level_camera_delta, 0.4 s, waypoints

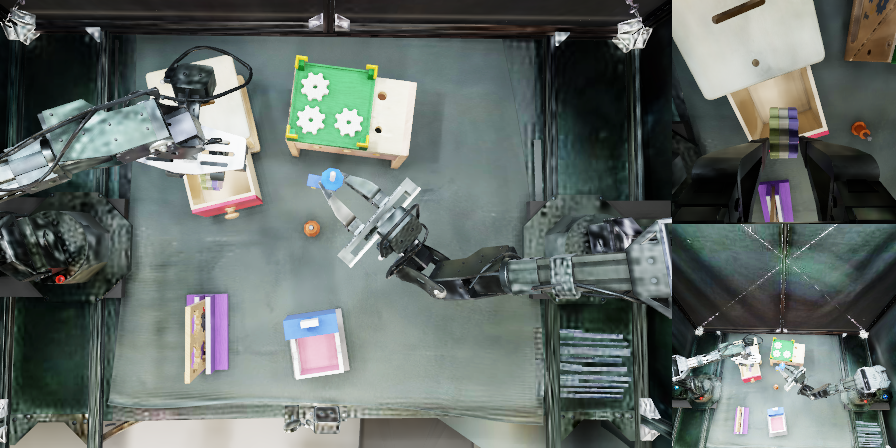R 5 665 99, -75 0 67, -67 0 -75, 17. L -184 706 123, 1 100 -1, 100 -1 -9, 26. Camera 884, 2 100 6, 100 -2 0

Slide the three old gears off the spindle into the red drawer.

R500500500500500500483 L496551501500498501474
